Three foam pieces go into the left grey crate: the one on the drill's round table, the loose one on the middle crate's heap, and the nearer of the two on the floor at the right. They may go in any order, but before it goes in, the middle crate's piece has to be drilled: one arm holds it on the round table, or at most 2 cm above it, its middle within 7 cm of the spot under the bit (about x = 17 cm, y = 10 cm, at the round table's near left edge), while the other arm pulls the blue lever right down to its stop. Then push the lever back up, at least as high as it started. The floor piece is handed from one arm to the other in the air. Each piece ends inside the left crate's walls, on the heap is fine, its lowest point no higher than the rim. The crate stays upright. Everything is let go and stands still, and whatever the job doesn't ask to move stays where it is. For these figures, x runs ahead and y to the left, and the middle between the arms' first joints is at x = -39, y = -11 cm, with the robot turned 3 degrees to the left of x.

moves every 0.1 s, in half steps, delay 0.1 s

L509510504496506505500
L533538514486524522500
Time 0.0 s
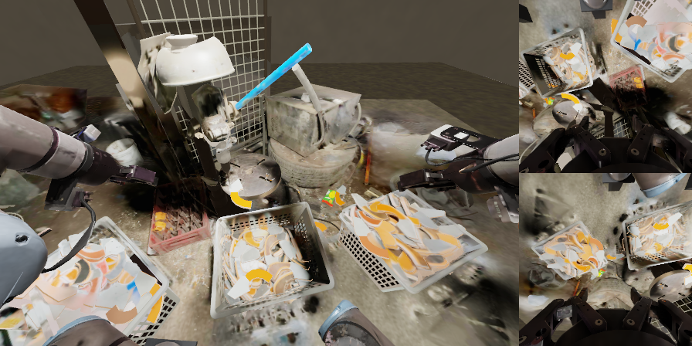C543 R596585323503587550400500507087 L416585333506587549400502509088

L568578525472552545500
L607614530459584572500
L642642530448614595500
L666652523443638615500
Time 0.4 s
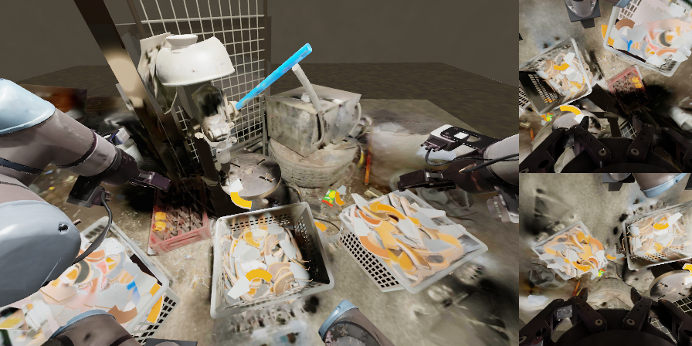C543 R596585323503587550400500507087 L423593335499592540405488527088

L678646511441650623500
L676628499444650622500
L660600492451636610500
L626570491463608586500
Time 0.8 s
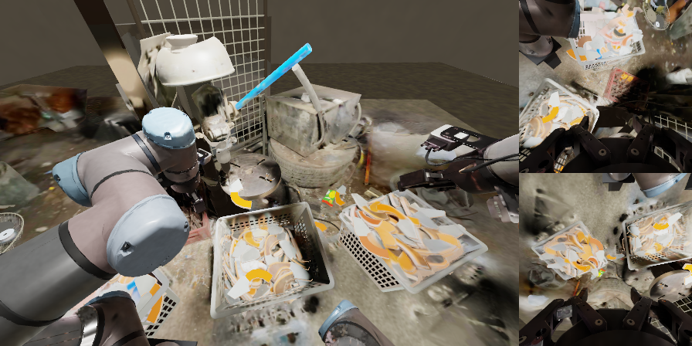C543 R596585323503587550400500507087 L443611337472593525450464579088

L586542493475572559500
L552524496485542535500
L528510497492522518500
L513504499496510509500
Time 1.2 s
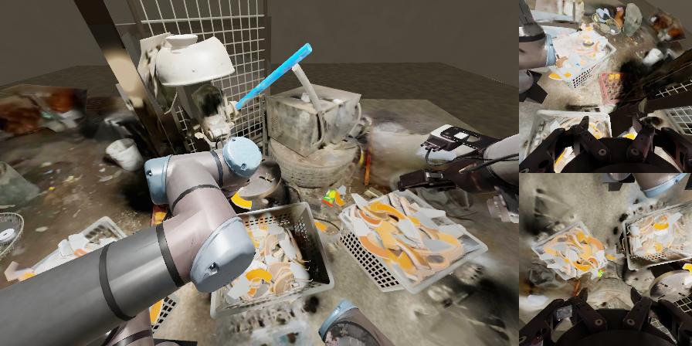C543 R596585323503587550400500507087 L455618336455585526492467594088

L506502501498506504500
hold
hold
hold
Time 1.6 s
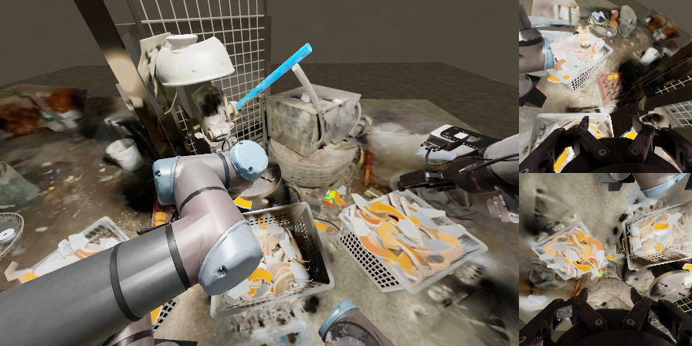C543 R596585323503587550400500507087 L456618336454584527496468594088

L514500508498504506500
L544506530488514517500
L589518557476528531500
L633536585463540545500
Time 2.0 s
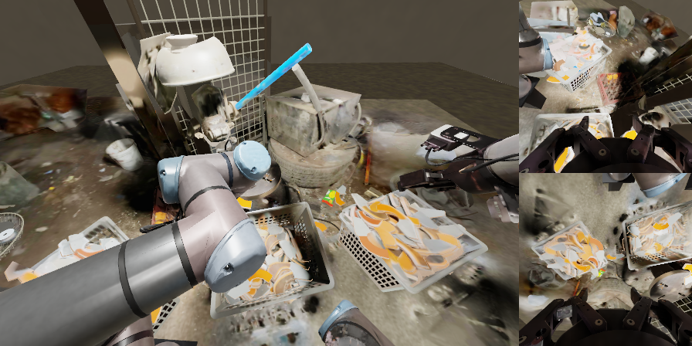C543 R596585323503587550400500507087 L458618337452584527499469595088

L660558603455548555500
L662576604452548556500
L637574587458540547500
L594558560471528533500
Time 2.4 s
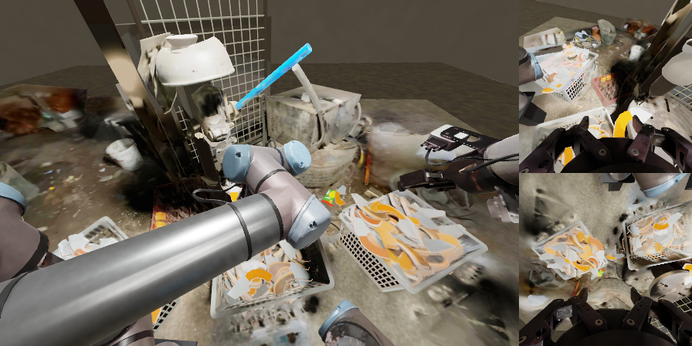C543 R596585323503587550400500507087 L475624348440577523521487597088

L557538535482516521500
L532522518491508511500
L516510509496504505500
L507504503
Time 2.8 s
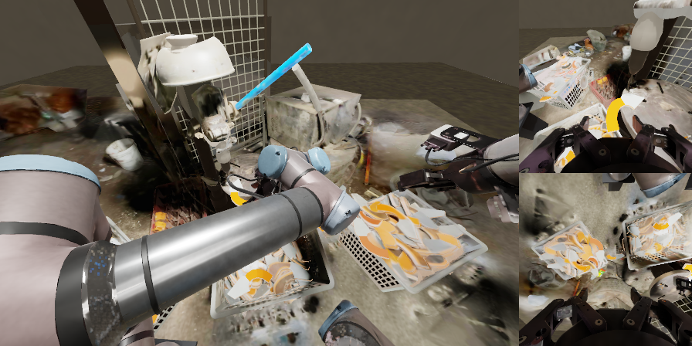C543 R596585323503587550400500507087 L484629354434572521530499595088

L504502502
hold
hold
L497510503500500500472
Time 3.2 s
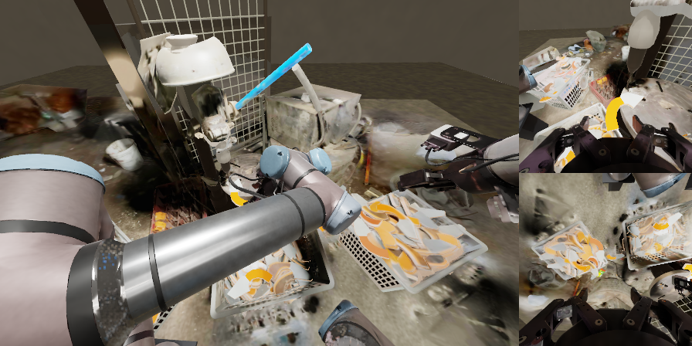C543 R596585323503587550400500507087 L484630354434572521531500595088

L491522505500500500472
L486532507500500500472
L484530506
L484534506500500500480
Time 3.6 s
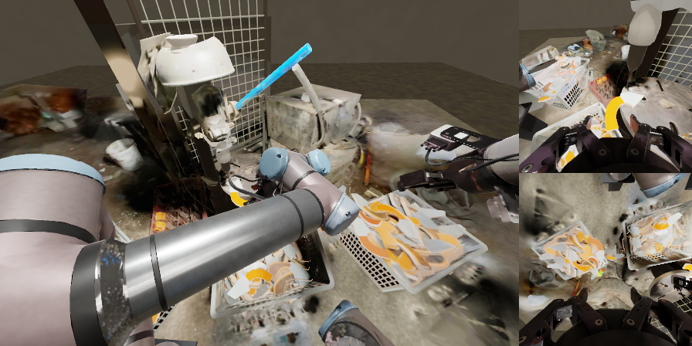C543 R596585323503587550400500507087 L484632355434572522531500595072

L482536506500500500495
L482540507
L480542507
L480542507
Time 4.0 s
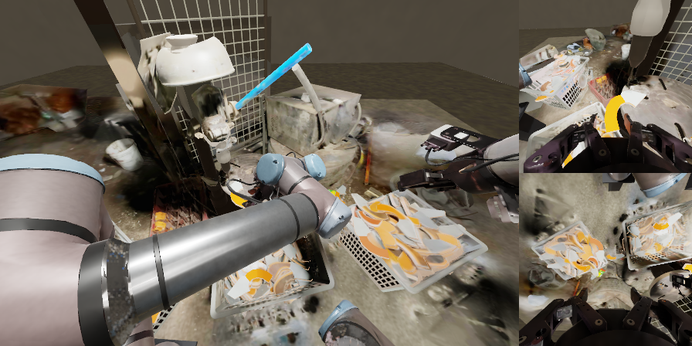C543 R596585323503587550400500507087 L482636355434572522531500595060

L484532506
L485530505
L487528505
L487526505
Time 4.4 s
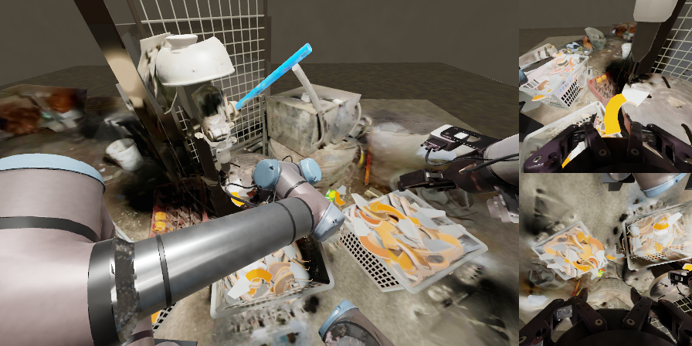C543 R596585323503587550400500507087 L480640356434572522531500595060

L487526505
L488524503
L488522503
L490516502499502502460
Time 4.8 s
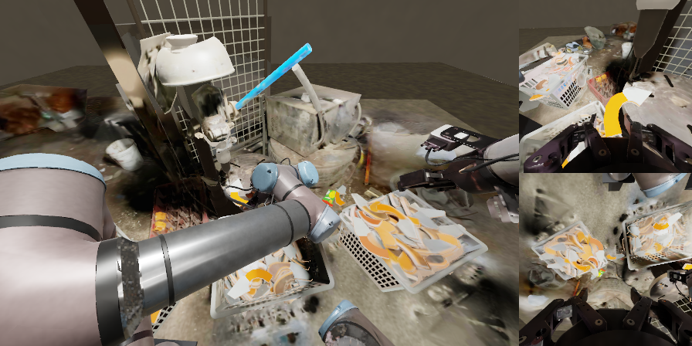C543 R596585323503587550400500507087 L479643357434572522531500595060

L493510501499502502460
L496506500499500502460
L497504501
L498502499500500500460
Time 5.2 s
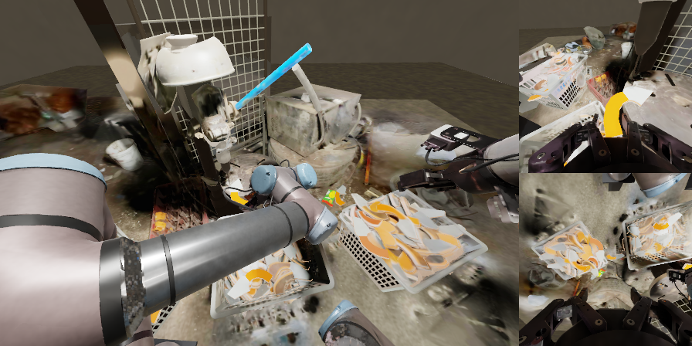C543 R596585323503587550400500507087 L478645357434572522532500595043

L498502499500500500465
L498500499500500500468
L498500499500500500468
L498500499500500500468
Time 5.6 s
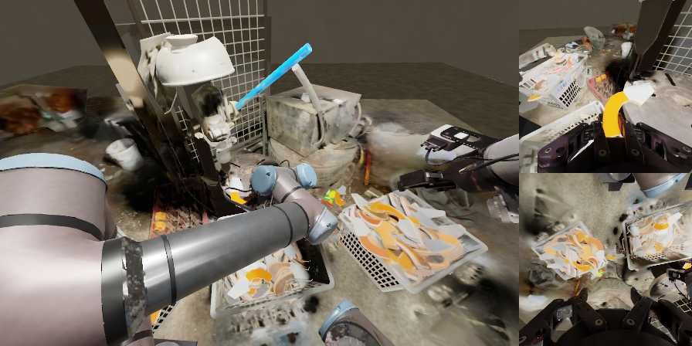C543 R596585323503587550400500507087 L478645357434572522532500595033

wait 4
L503490497
L510480496
L510478496
L515480495
L512484497
L512490497
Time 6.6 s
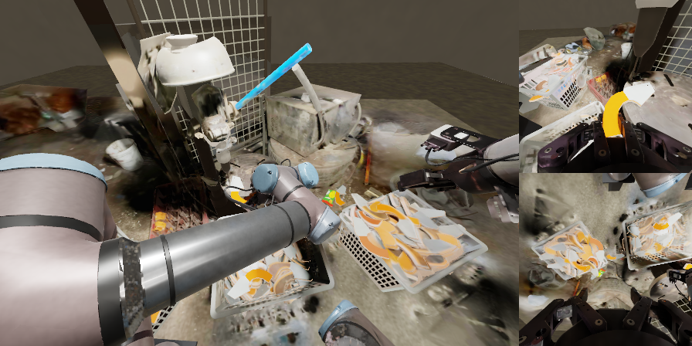C543 R596585323503587550400500507087 L479643356434572522532500595033

L510492498
L510494498
L510494498
L510496498
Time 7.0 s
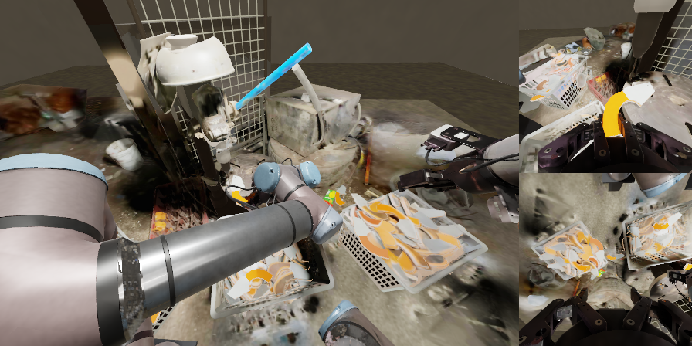C543 R596585323503587550400500507087 L480642356434572522532500595033

L510496498
L510496498
L510496498
L510496498
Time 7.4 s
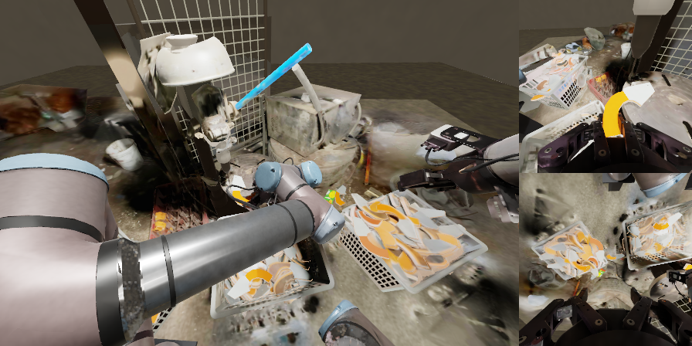C543 R596585323503587550400500507087 L481641356434572522532500595033

L510498498
L510498498
L507498499
L505500498
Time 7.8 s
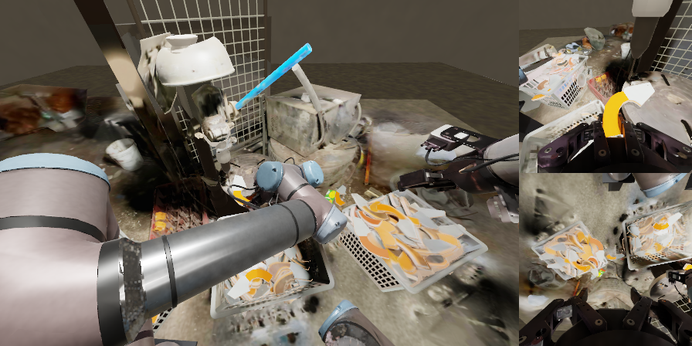C543 R596585323503587550400500507087 L482641355434572522532500595033

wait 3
L463500495501488498490
L360500475502462494490
L232502436504426491490
L249502437506432492490
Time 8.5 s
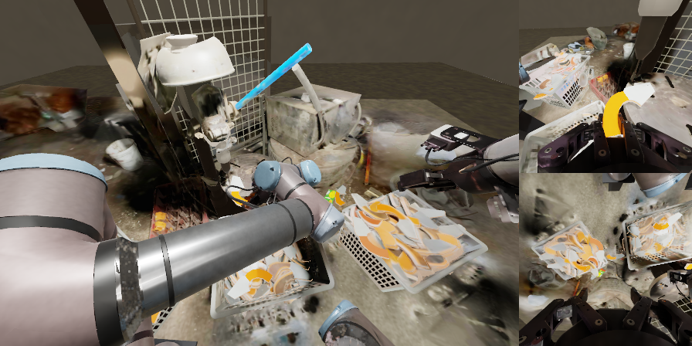C543 R596585323503587550400500507087 L477641355433572519527500596033

L301502446505446493490
L250512398505426493490
L308510416504442495490
L244520356507416494490
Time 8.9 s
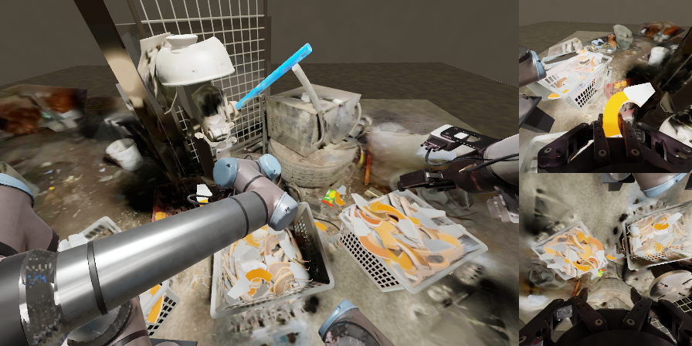C543 R596585323503587550400500507087 L448642347433574501499497600033

L301518380504434495490
L285526346506422496490
L321526354506432496490
L368522385505448498490
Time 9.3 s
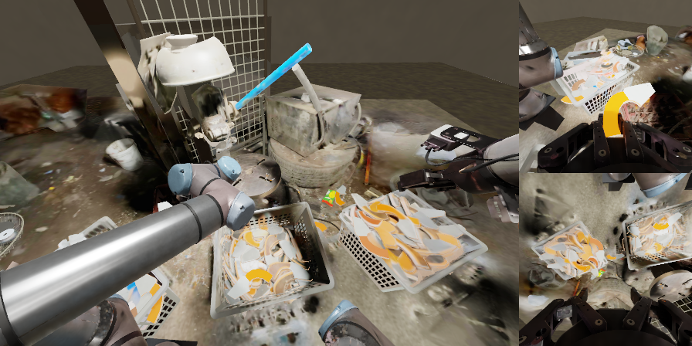C543 R596585323503587550400500507087 L421644331437576483469495595033

L416516421503466499490
L456508455503480499490
L479504478500490500490
L489502489
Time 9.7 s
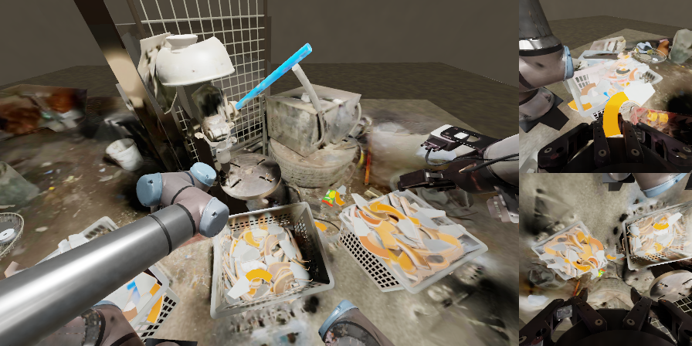C543 R596585323503587550400500507087 L409646320441577473453494588033

L493500495
L497500497
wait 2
L488506493501494498490
L459522474502478496490
L421546447503456493490
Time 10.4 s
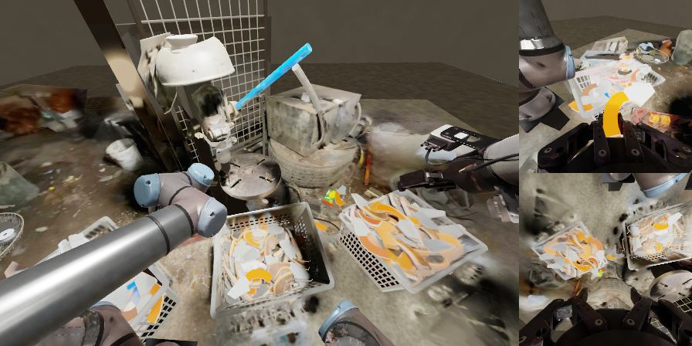C543 R596585323503587550400500507087 L407646319442577472451494587033

L385570414506432492490
L360588380507410488490
L355598356509398489490
L367600343509396489490
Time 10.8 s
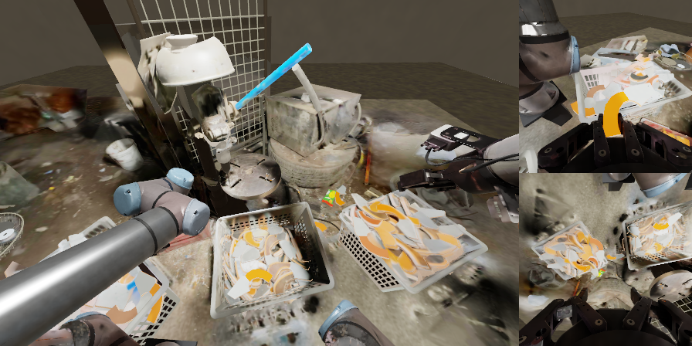C543 R596585323503587550400500507087 L395654310453579460431495572033

L392590350509404489490
L422570378508424492490
L453546417507450494490
L474526450503470497490
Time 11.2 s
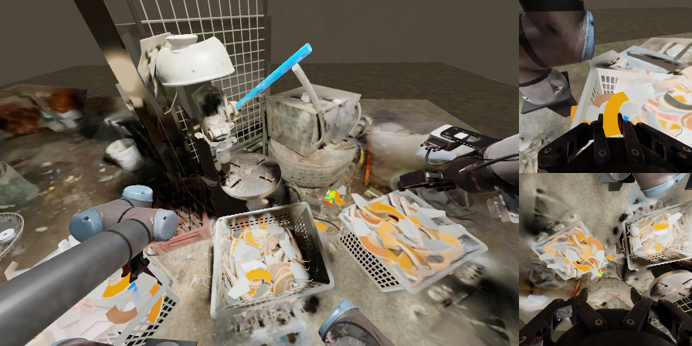C543 R596585323503587550400500507087 L381664293475582449408497539033

L488514473503484499490
L495506487501492498490
L496504494
hold
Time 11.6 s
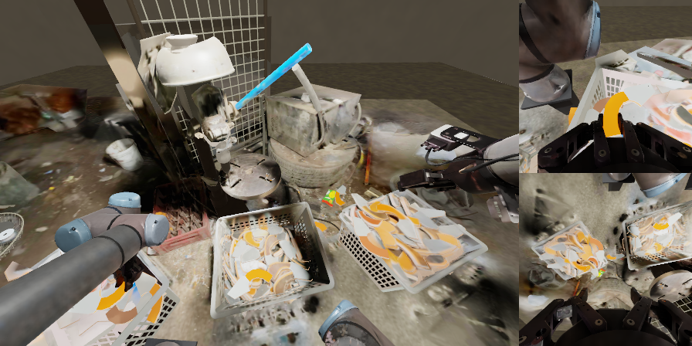C543 R596585323503587550400500507087 L379667289481583448405497530032

hold
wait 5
L500512500
L500524500
L502530501
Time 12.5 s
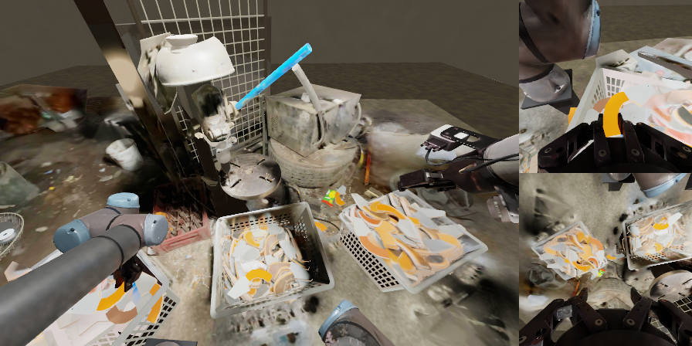C543 R596585323503587550400500507087 L378667288482583447405498530032

L502538501
L500542500
L500546500
L500548500
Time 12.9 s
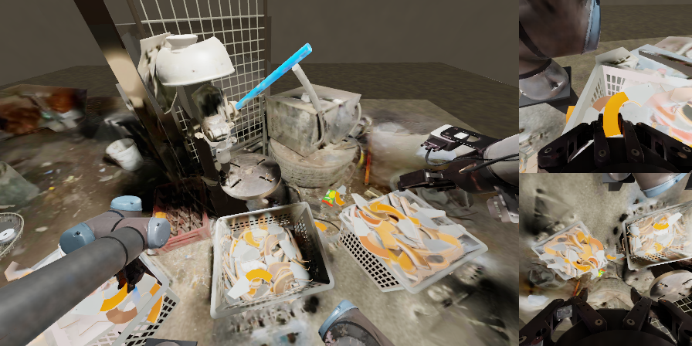C543 R596585323503587550400500507087 L378672288482583447405498530032

L500536500
L500536500
L500536500
L500536500
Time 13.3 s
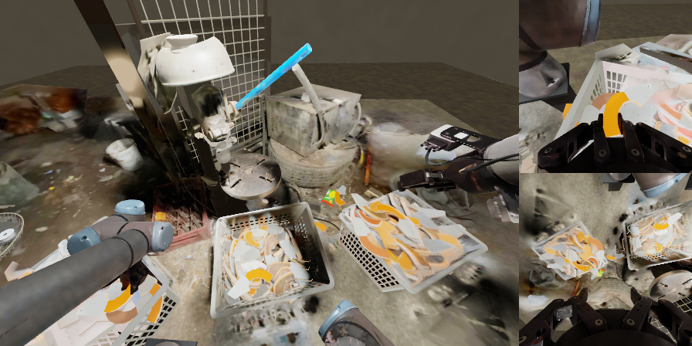C543 R596585323503587550400500507087 L378677288482583447405498530032

L500538500
L500528500499500502522
L500520500499500502522
L500510500499500502522
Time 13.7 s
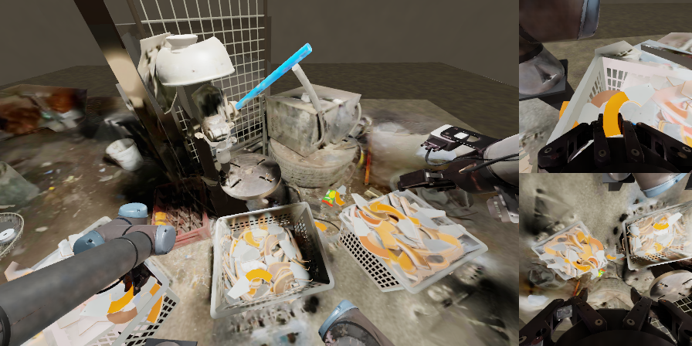C543 R596585323503587550400500507087 L378681288482583447405498530032

L500504500502500501522
L500502500502500501522
L500500500502500501507
hold
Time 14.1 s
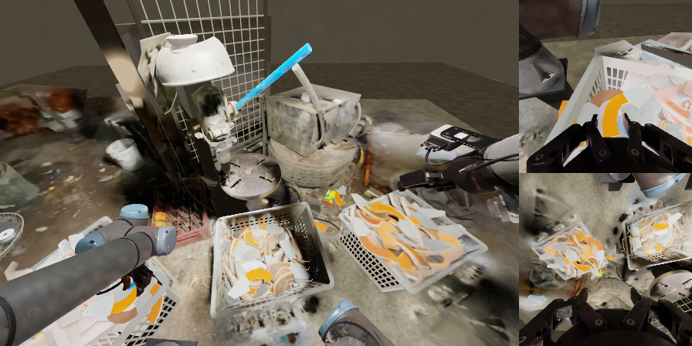C543 R596585323503587550400500507087 L378682288481583447405497530054

hold
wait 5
L501488503
L501476503
L502466505
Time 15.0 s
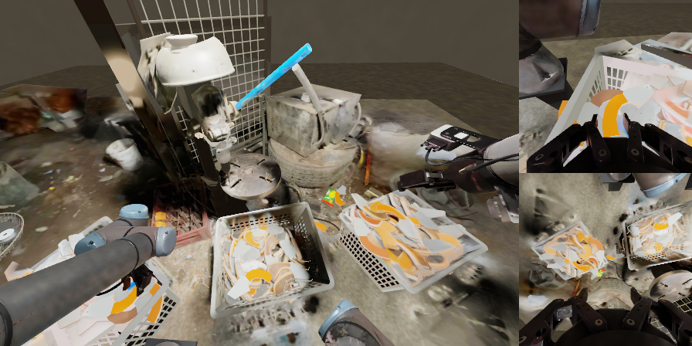C543 R596585323503587550400500507087 L378682288481583448405497530054

L503458508
L503456508
L503452508
L503452508
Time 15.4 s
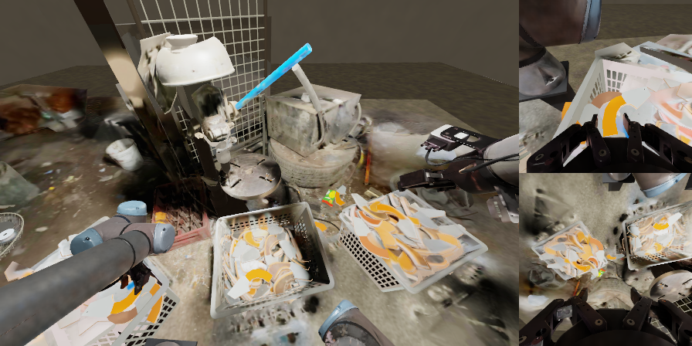C543 R596585323503587550400500507087 L379677289481583448405497530054

L503454508
L503454508498500499534
L503452508498500499534
L504454506500500500534
